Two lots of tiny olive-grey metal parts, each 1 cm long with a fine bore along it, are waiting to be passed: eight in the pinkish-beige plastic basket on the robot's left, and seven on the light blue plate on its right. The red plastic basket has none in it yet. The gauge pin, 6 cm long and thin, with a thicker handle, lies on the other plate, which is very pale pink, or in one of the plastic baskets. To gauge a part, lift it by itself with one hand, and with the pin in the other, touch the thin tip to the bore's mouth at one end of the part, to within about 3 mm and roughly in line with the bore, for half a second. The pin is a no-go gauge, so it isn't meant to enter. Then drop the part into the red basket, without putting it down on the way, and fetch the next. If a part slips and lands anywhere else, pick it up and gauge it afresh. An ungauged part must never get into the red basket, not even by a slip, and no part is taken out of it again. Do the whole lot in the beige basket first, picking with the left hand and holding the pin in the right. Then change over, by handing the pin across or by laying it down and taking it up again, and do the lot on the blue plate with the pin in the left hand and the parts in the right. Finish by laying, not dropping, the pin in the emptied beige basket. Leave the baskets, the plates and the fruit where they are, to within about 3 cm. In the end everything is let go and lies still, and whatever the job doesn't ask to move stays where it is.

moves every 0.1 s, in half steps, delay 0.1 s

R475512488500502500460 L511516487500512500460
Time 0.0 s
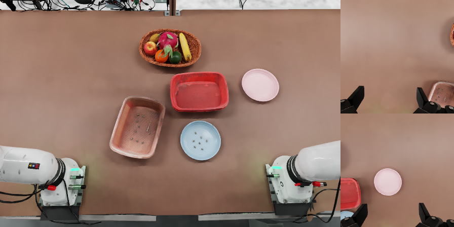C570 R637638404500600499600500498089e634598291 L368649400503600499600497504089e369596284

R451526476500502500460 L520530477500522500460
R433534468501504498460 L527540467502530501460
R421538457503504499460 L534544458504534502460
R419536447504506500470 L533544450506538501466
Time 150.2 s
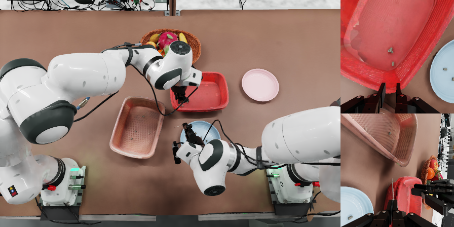C570 R512731319477557579484418555004e602602276 L504739351503599490554490416022e416615297

L405494429505474504500
L407490430505472503500
L407488430505472503500
L409486431504472502500
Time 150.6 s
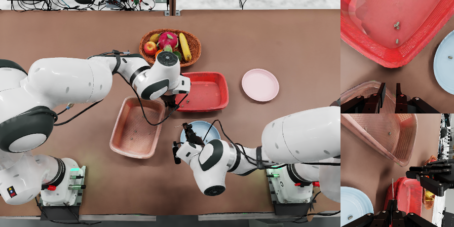C570 R512731319477557579484418555004e602602276 L492740342501600492565493424022e408608291

L406486432504474502500
L408486433504474502500
L410488434504474500500
L411488432504472500500
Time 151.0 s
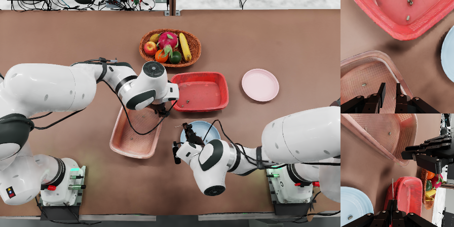C570 R512731319477557579484418555004e602602276 L480740334501600494575495434022e400602286

L411488432506472501500
L411486432506472501500
L412486433504474500500
L414486434504474500500
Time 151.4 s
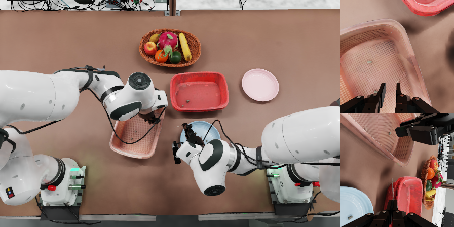C570 R512731319477557579484418555004e602602276 L469740325499600496584498446022e391598280

L414488434505472498500
L418498436505470498500
L421510435505468498500
L430530442505478498500
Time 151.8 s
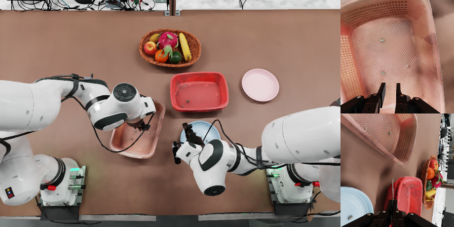C570 R512731319477557579484418555004e602602276 L457741316499600498591500459022e381596275

L440544453504486497500
L459536469504494497500
L473538482
L485538490
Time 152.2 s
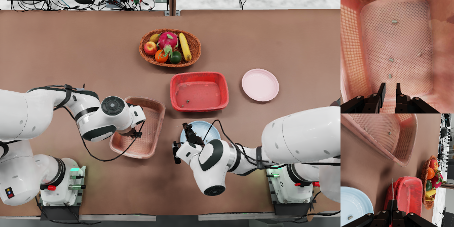C570 R512731319477557579484418555004e602602276 L449747310500600499594500466022e378595273

L492540494
L494544495
L495536497
L496532498
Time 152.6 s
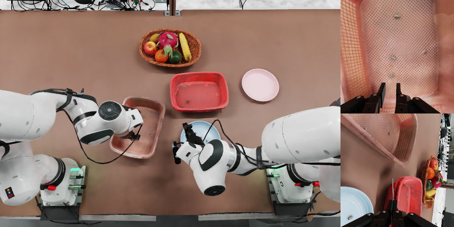C570 R512731319477557579484418555004e602602276 L447751308501600500594499466022e380595274

L498528499
L500526500
L498526499
L497528501
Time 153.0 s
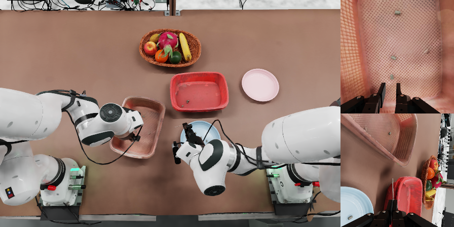C570 R512731319477557579484418555004e602602276 L447754308500600500594500466022e384596276

L497528501
L497522501
L498516499
L500510500
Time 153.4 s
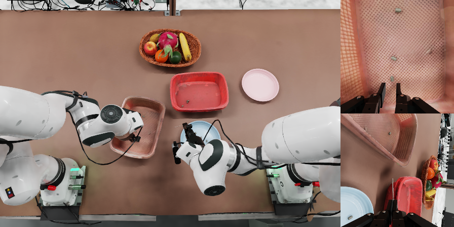C570 R512731319477557579484418555004e602602276 L446757308500600500594500466022e387597277

L500508500
L502506501
L501506503
L499506502
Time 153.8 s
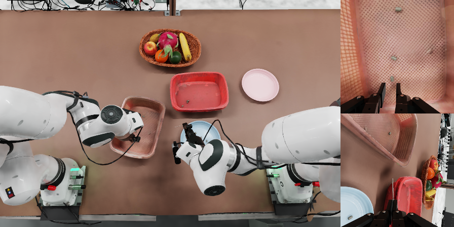C570 R512731319477557579484418555004e602602276 L446757308500600500594500466022e388597277

L499506502
hold
hold
hold
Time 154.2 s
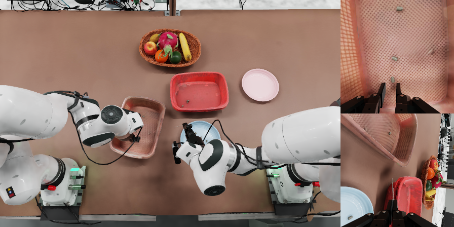C570 R512731319477557579484418555004e602602276 L446758308500600500594500467022e388597278

L504498502
L504498502
L504498502
hold
hold
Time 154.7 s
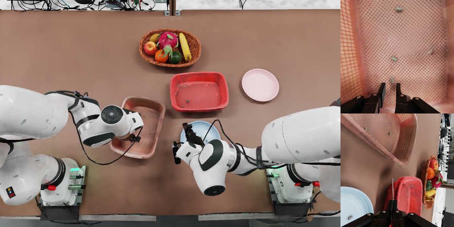C570 R512731319477557579484418555004e602602276 L446758308500600500594500467022e388597278

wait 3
L499500497499486502500
L501500498499470502500
L502506496499470502500
L504512497499478502500
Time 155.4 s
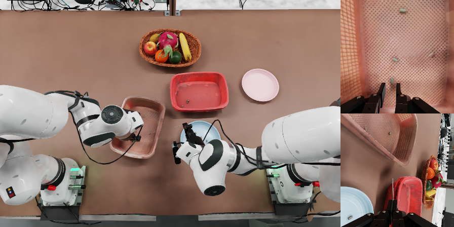C570 R512731319477557579484418555004e602602276 L446758308500600501597500474022e389597278

L502514496499488502500
L503516499497494501500
L503518499
L504516500
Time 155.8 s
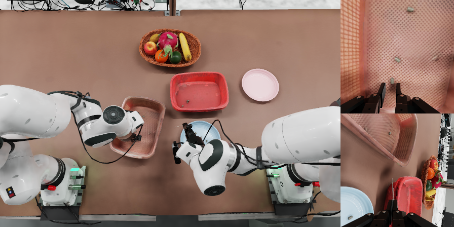C570 R512731319477558578484418555004e602602276 L446760308499600500598501481022e390598279

L503514499
L502510501
L502508501
L504504502
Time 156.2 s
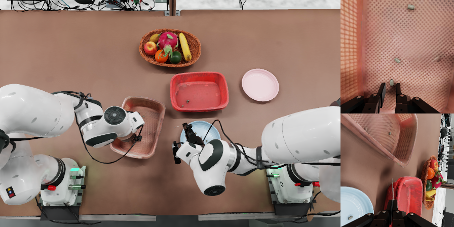C570 R512731319477558578484418555004e602602276 L446762307499600500598501481022e393599280

L504504502
L504502502
hold
hold
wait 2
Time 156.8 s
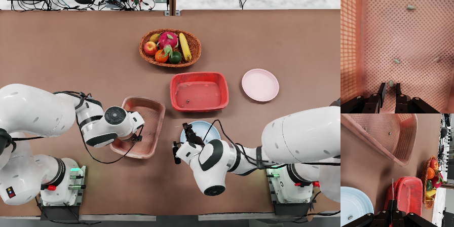C570 R512731319477558578484418555004e602602276 L447762308499600500598501481022e393599280

hold
hold
hold
hold
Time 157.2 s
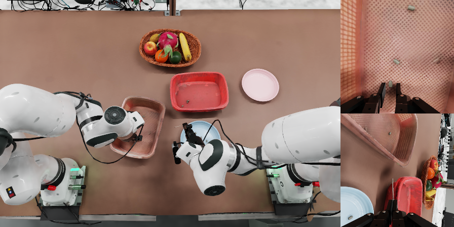C570 R512731319477558578484418555004e602602276 L447762308500600499599500483022e393599281

L498502499
L498504499
L498504499
hold
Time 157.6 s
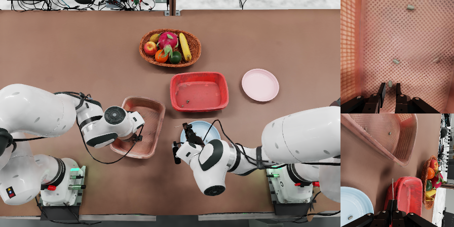C570 R512731319477558578484418555004e602602276 L447762308500600499598500482022e394599281

hold
hold
hold
hold
L497500501502500501479
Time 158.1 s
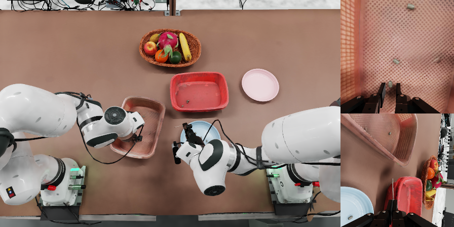C570 R512731319477558578484418555004e602602276 L447763308500600499598500482022e394599281

L497500501502500501479
L497500501502500501479
L497500501502500501495
L497500501502500501495
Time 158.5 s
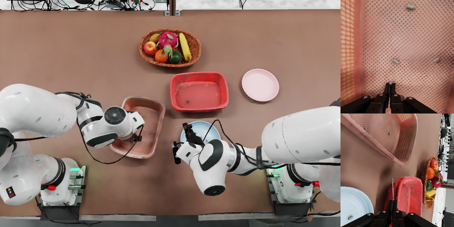C570 R512731319477558578484418555004e602602276 L447763308500600499598500482005e394599281

L497500501500500500495
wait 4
L498464499498504499495
L498428499496512498495
L501400498491526496495
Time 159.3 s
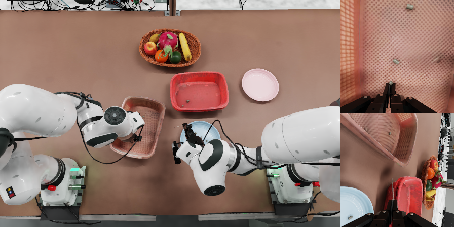C570 R512731319477558578484418555004e602602276 L447762308500600499598500481005e393599280

L501378498486538493495
L510376498483546489495
L517384497481548489495
L533402496479550488495
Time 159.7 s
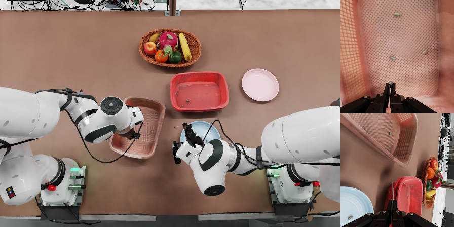C570 R512731319477558578484418555004e602602276 L447750309501600494594497465005e382596274

L547416494479552488495
L566434492478552485495
L580446495478552485495
L591456495478552485495
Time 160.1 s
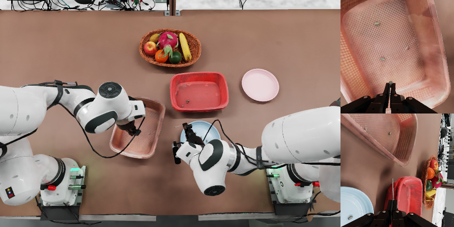C570 R512731319477558578484418555004e602602276 L453739310505599486582488445005e375595272

L596468500480550486495
L601478502480550486495
L605484504478550485495
L606484505479550483495
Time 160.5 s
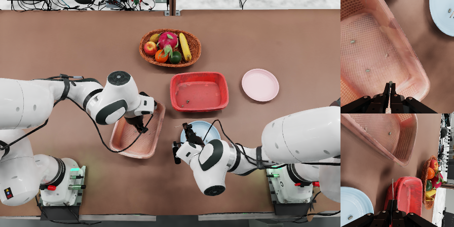C570 R512731319477558578484418555004e602602276 L464734312508597478566478428005e380596275

L606482505479548483495
L607480503480548481495
L604478502480546481495
L583480498483536485495
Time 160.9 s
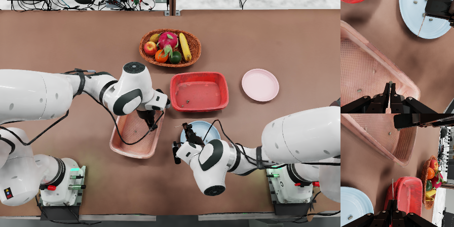C570 R512731319477558578484418555004e602602276 L476732314510595470548469418005e390598280

L575486496485530486495
L567488495485526486495
L563488490486524487495
L556488490486522487495
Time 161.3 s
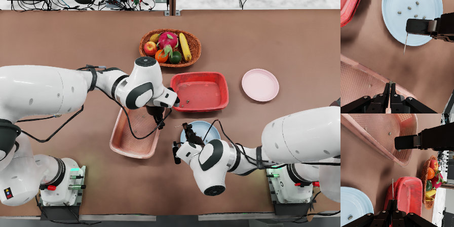C570 R512731319477558578484418555004e602602276 L485732316510593466535464413005e397601283

L546486487487516489495
L541488484488512492495
L537490483490510493495
L537492483489508495495
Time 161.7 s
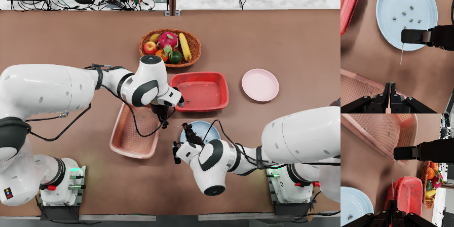C570 R512731319477558578484418555004e602602276 L489733317511593464530462412005e401602285

L540494482489508495495
L540494482489508495495
L537494483489508495495
L533492483489506495495
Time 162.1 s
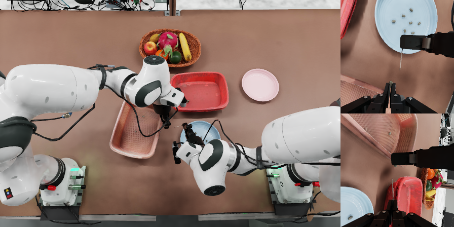C570 R512731319477558578484418555004e602602276 L492734317510593464529462412005e403604285

L528488480490506493495
L523484480490506493495
L523482480490506493495
L522482482490506493495
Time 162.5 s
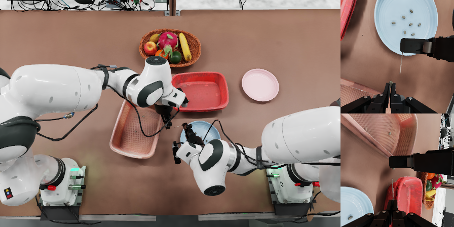C570 R512731319477558578484418555004e602602276 L493735317510593463530462412005e404604286

L520482481490506493495
L517486484491506496495
L511492492495506497495
L506498496
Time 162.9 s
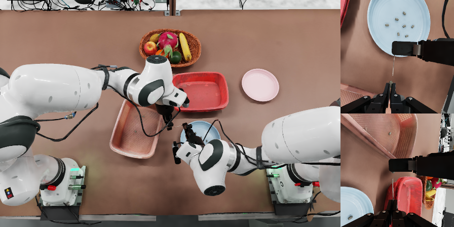C570 R512731319477558578484418555004e602602276 L495733315512591460527458413005e404604286

hold
hold
hold
hold
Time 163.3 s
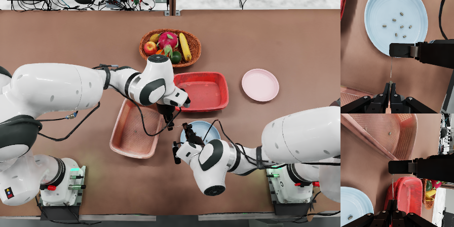C570 R512731319477558578484418555004e602602276 L495733315512590459525457413005e405605287

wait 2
L502498501
L504498500
L506498501
L506500501
L505500503
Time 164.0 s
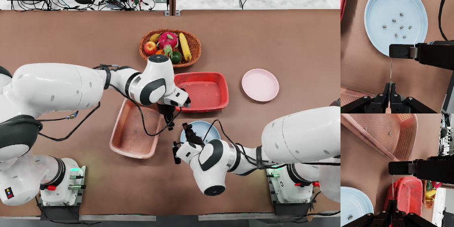C570 R512731319477558578484418555004e602602276 L496732315512590459525457413005e405605287

L504502502
L504502502
L502504501
L502504501
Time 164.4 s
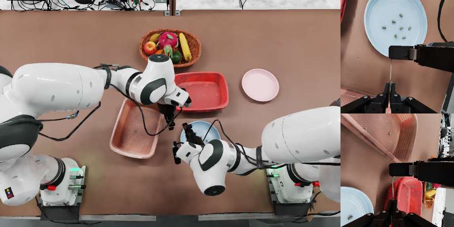C570 R512731319477558578484418555004e602602276 L497732315512590459525457413005e405605287

hold
hold
hold
hold
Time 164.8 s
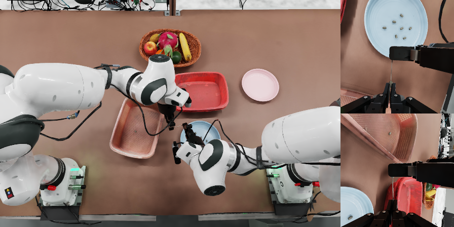C570 R512731319477558578484418555004e602602276 L497733315512590459525457413005e406605287

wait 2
L502498501
L504498500
L506498501
L506500501
L505500503
L505500503
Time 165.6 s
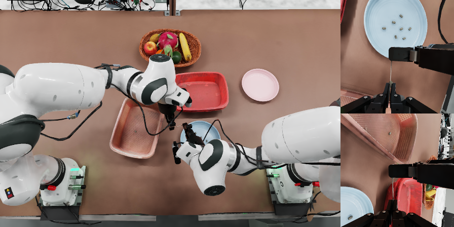C570 R512732319477558578484418555004e602602276 L497733315512590459525457413005e406605287

L504500502
L504500502
L504500502
L504500502
L504500502
L504500502
L504500502
L504500502
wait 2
L490498497
L477498493
L460500505
L443502517
L445502544
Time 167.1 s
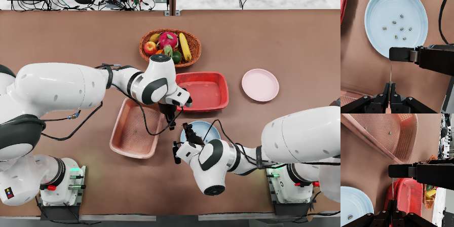C570 R512732319477558578484418555004e602602276 L497733315512590459526457414005e406606288

L451502569
R504502500 L469502583504504500495
R504502500 L487504587506506501495
R504502500 L510510585508506502495
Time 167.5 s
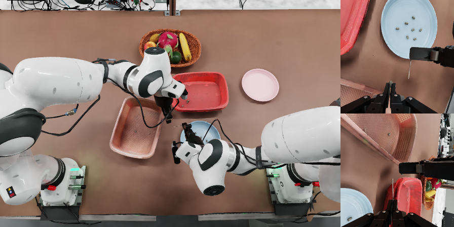C570 R511731319477557578484418555004e602602276 L494733325513591461529458414005e405606290

R504502500 L525514581509508504495
R504502500 L536518577511508505495
R504502500 L543518576512506508495
R504502500 L546516574514504509495
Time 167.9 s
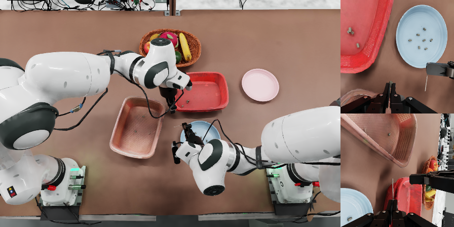C570 R511731319477557578484418555004e602602276 L499733336512593465527463411005e410610294

R504502500 L548514575514502509495
L548516575515502510495
L546520574515502510495
L541534571517502511495
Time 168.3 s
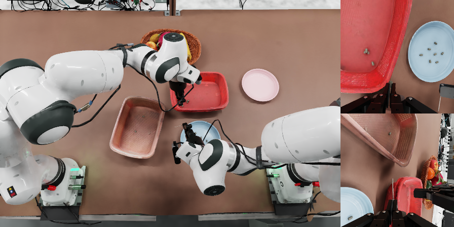C570 R512732319477558578484418555004e602602276 L509735347511595472528470409005e417617298

L537548569517502511495
L528564561517502511495
L522572555517502511495
L514570549518502509495
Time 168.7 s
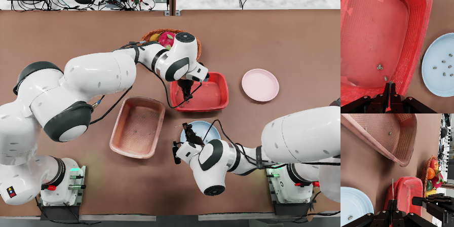C570 R512732319477558578484418555004e602602276 L515741355507597479528478407005e424625301

L510560543516502508495
L504538533513502504495
L497518525510500503495
L492504521508500502517
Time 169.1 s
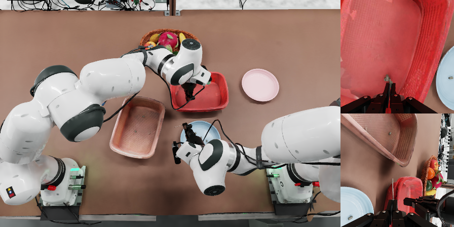C570 R512732319477558578484418555004e602602276 L518750359505598483528483406005e429632303

L488498516507500503517
L488498516507502503517
L487500514505502503506
L488500510
